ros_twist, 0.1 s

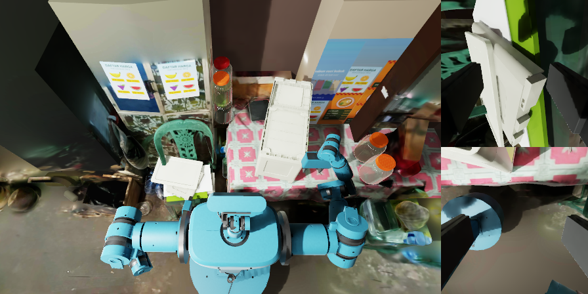R 383 -413 328, -2 1 -100, 1 -100 -1, 72. L 351 270 -135, 85 -8 -52, -51 11 -85, 53. Camera -147 24 1524, 49 3 -87, 2 -100 -2

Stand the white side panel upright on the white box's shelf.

right_twist: {linear: {x: 0.000, y: 0.000, z: 0.000}, angular: {x: 0.00, y: 0.00, z: 0.00}}
right_gripper: {position: 0.072}
left_twist: {linear: {x: -0.042, y: 0.031, z: -0.051}, angular: {x: 0.15, y: -0.18, z: -0.13}}
left_gripper: {position: 0.043}
